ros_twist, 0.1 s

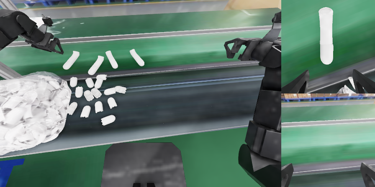R 591 -367 226, 93 2 -38, 3 -100 1, 99. L 679 454 127, 26 -5 -96, -25 -97 -1, 64. Base. Camera 219 23 488, 50 0 -87, 0 -100 0

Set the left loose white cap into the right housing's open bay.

finished: true
